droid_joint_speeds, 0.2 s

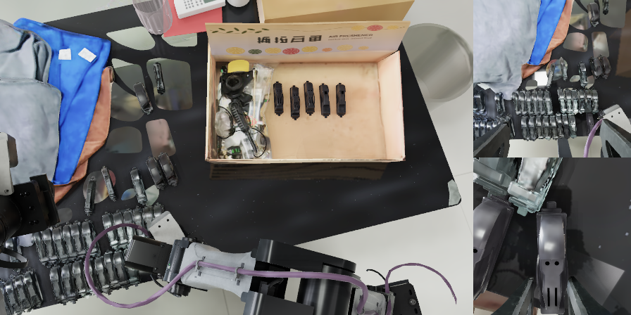R joints 65 119 64 -27 7 38, 180 99 23, 17 8 -98, 43 -90 1, 24. L joints 13 75 92 -78 6 11, 282 275 364, 48 -1 -88, 1 -100 1, 65. Camera 96 5 1005, 27 -6 -96, -21 -98 0

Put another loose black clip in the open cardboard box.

[0.01, -0.01, 0.00, -0.02, 0.02, 0.01, 0.80, 0.00, 0.00, 0.00, 0.00, 0.00, 0.00, 0.35]
